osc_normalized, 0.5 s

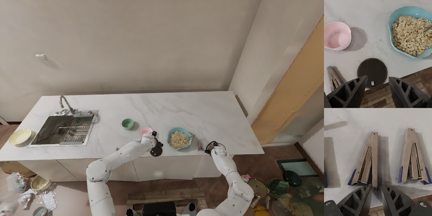R 565 -471 12, 51 -12 -85, -24 -97 0, 11. L 578 4 193, 48 -21 -85, -38 -92 1, 30. Camera -65 -10 1250, 69 -4 -72, -8 -100 -2

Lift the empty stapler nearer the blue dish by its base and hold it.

[0.005, 0.004, 0.097, 0.036, -0.039, -0.002, 1.00, 0.000, 0.000, 0.000, 0.000, 0.000, 0.000, 0.20]
